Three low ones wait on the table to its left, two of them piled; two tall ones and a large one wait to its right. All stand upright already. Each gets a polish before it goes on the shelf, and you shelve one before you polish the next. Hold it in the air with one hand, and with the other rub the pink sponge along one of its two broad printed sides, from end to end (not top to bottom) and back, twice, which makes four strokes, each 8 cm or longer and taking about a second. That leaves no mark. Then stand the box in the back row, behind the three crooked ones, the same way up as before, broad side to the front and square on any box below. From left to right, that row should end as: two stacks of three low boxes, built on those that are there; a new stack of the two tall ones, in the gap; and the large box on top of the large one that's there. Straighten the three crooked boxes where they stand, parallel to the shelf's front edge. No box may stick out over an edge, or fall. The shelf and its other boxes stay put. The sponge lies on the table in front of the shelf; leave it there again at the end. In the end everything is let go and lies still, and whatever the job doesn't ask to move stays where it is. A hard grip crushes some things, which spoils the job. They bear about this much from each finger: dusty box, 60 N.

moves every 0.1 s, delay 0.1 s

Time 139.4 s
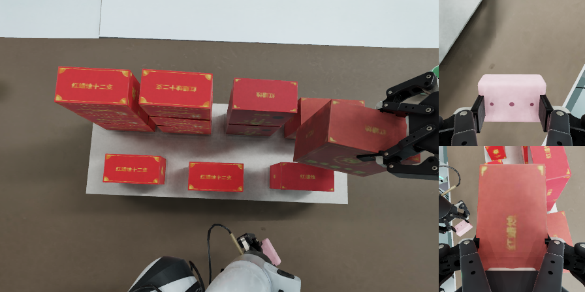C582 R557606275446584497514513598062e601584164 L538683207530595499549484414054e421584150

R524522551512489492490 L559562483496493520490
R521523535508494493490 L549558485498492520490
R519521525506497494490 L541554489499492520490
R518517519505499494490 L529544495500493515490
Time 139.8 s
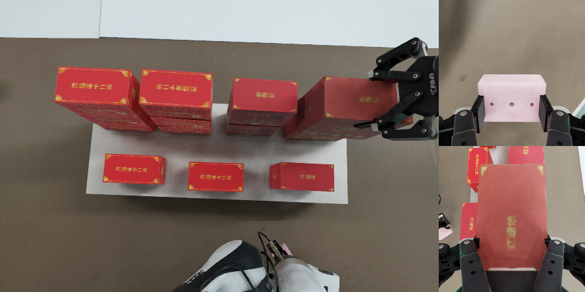C582 R558611285448586497504506600062e600589174 L552703200509600499555494417054e438595164

R517515516505500495490 L521535499500494510490
R516513514505501495490 L513523502500496506490
R516512514504501495490 L506515503500496503490
R516511512504501495490 L502508503500497502490
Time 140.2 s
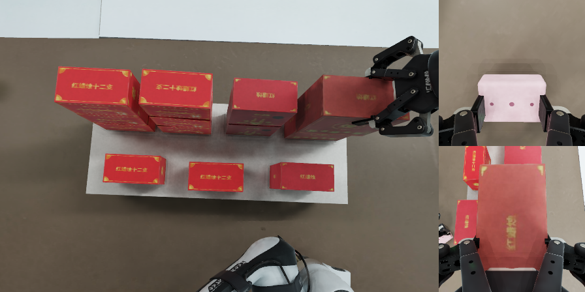C582 R558613286449586497504505600062e600589175 L557715198502600499558499418054e449604168

R515510511504501495490 L501504503500497501490
R515510511504501495490 L502500503
R515510511504501495490 L502498503
R512508509503500497490 L502498503
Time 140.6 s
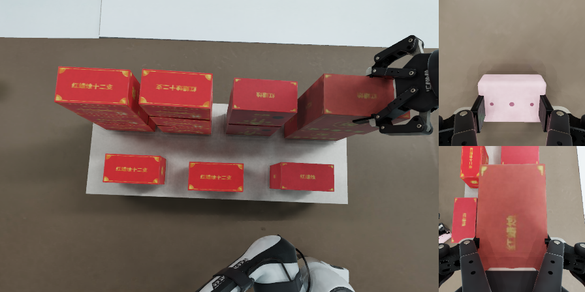C582 R560614287451587499505503600062e600589175 L557717198501600499558499418054e450605168

R508505505 L502497503
R505502502 L502497504
R503500501 L502497504
R501499500 L502497503
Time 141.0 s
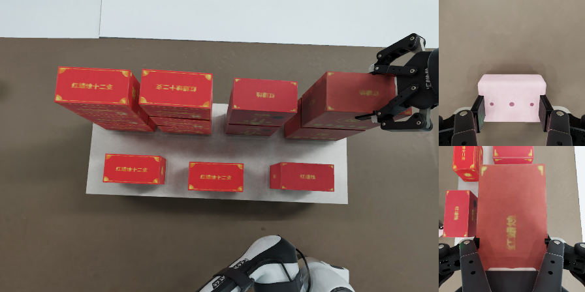C582 R562616289452588501505502600062e600589175 L557717198501600500559499419054e450605168

L502498502
hold
hold
hold
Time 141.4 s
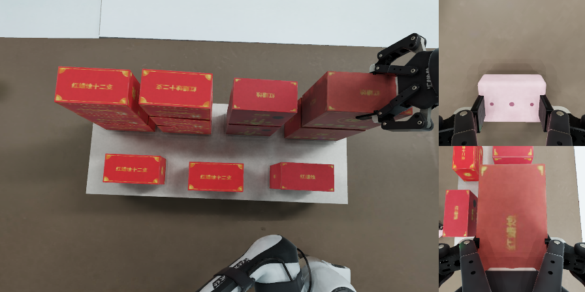C582 R562616289452588501505502600062e600589175 L558716199501600500560499420054e450605168

hold
hold
hold
hold
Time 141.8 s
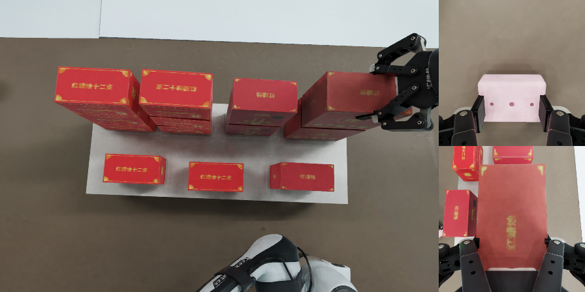C582 R562616289452588501504502600062e600589175 L558716199501600500560499420054e450606168

hold
R500500499 L500501499
R499502499 L499502499
R499503499 L499503500
R499504499 L499504500
R499504499500500500526 L499503500500500500534
R499503499500500500526 L500502500500500500534
R499502499500500500526 L500500500500500500534
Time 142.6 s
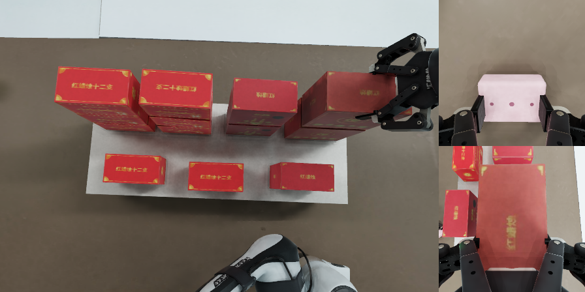C582 R562616289452588501505502600067e600589175 L558717198500600500560500420061e451606169

R499501499500500500521 L500499500500500500527
R502494498499500500509 L500491500500500500515
R504488499 L499483500
R507476498 L495468499
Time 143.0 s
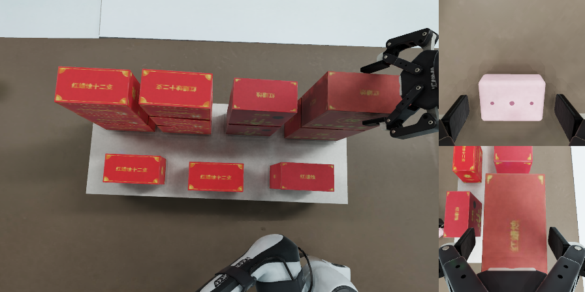C582 R562612289452588503505499600087e600589174 L558716199500600500560500420088e450605168

R508465496 L490454498
R499467493497501500500 L479449496
R489474492497501500500 L470448493
R468485485496500501500 L466457490
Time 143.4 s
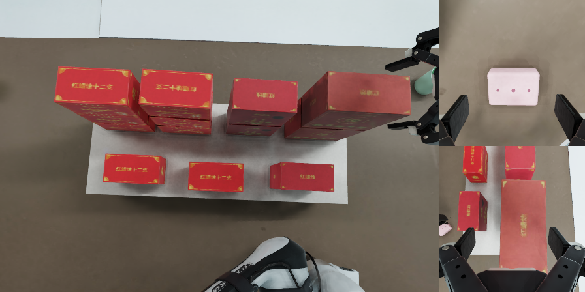C582 R565600284453588504505498600087e601589175 L557704200500600502560501420088e447602167

R452492477496500501500 L464467486
R443496471496500501500 L466478484
R441497467496501500500 L470485484497501499500
R455501467497501499500 L473491485497501499500
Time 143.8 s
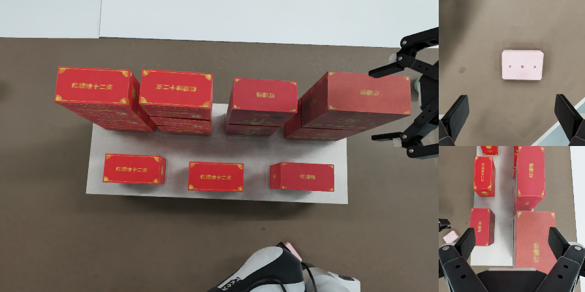C582 R549594277451587502503499600087e598588172 L551696199499600502561502420088e442596163

R471506470497502499500 L476494486497501499500
R497512476497502499500 L481496488497501499500
R516517481497502499500 L485497490497501498500
R537521487497502498500 L488497491497501498500
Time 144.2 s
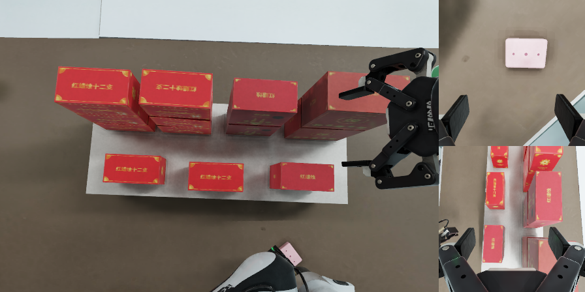C582 R543593269451587502503500600087e598584164 L548695197498600502561503421088e439594162

R551523492498502499500 L489497492497501498500
R553523497 L490496492497501498500
R549521499 L490496492497502498500
R536518500 L490497493498501498500
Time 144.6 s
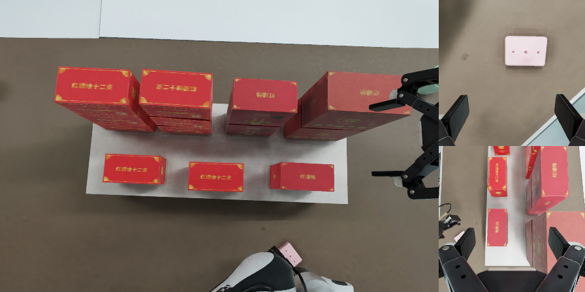C582 R558597267452588502505500600087e601582158 L548694197499600501560501420088e438593161

R525515500 L491499494
R517513500 L494502496
R513512500 L497503497
R509510500 L500504499
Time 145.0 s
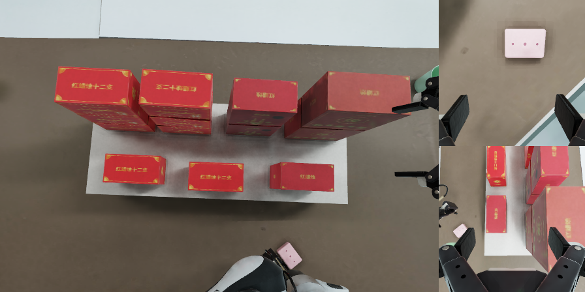C582 R564598267452588502505500600087e602581156 L545693195500600500560500420088e436591160

R506509500 L502503500
R504508500 L503502501
R503508500 L503501501
R503508500 L503501501
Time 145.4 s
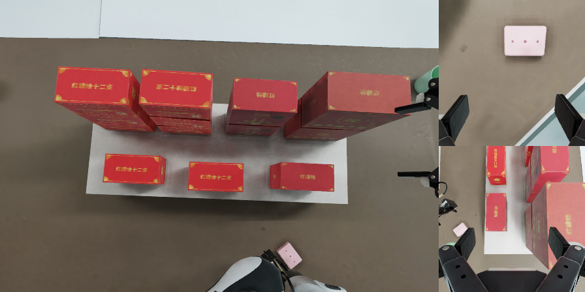C582 R565599267452588502505500600087e602581156 L545694195500600500560500420088e436591159

R502507500 L503501501
R501504500 L503501501
L503501501
R498499500 L503501501
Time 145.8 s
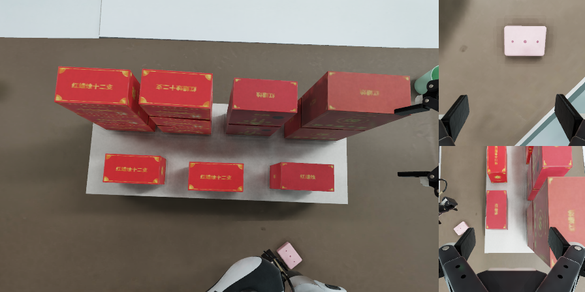C582 R566601268452588501505502600087e603581156 L545694195500600500560500420088e436591159

R497499500 L503501501
R497499500 L503501501
R497499500 L503501501
R498499500 L503501501
L503501501
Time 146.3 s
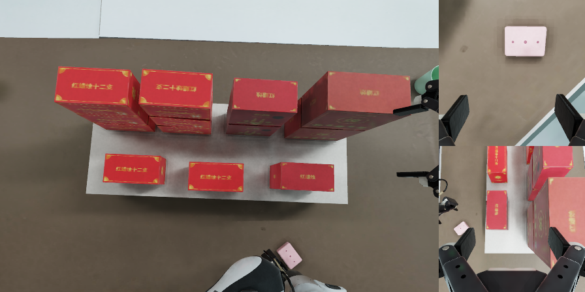C582 R566601267452588501505502600087e603581156 L545694195500600500560500420088e436591159

L502501500
hold
hold
hold
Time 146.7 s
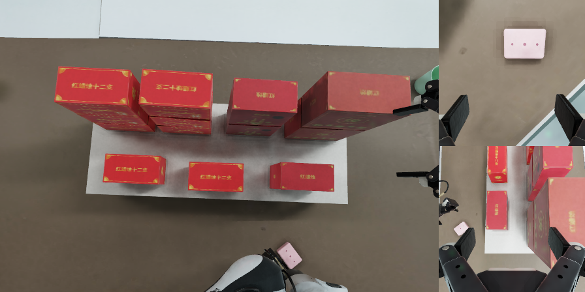C582 R566601267452588501505502600087e603581156 L545694195501600500560499420088e436592160

hold
hold
hold
hold
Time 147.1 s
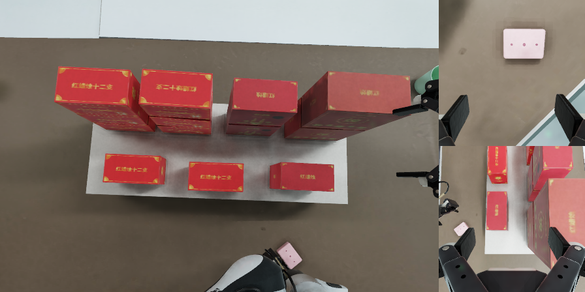C582 R565601267452588501505502600087e603581156 L546694195501600500560499420088e436592160

hold
hold
hold
hold
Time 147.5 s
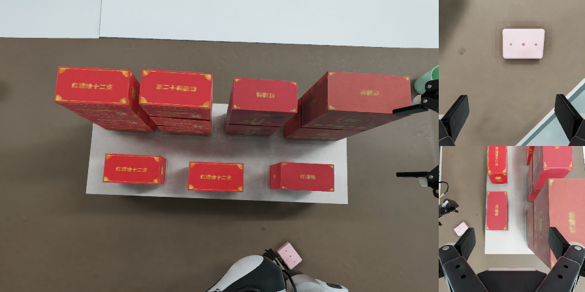C582 R565601267452588501505502600087e603581156 L546694195501600500560499420088e436592160

hold
hold
hold
hold
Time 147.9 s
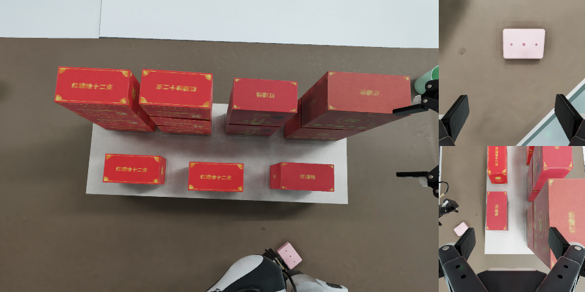C582 R565601267452588501505502600087e603581156 L546694195501600500560499420088e436592160

done
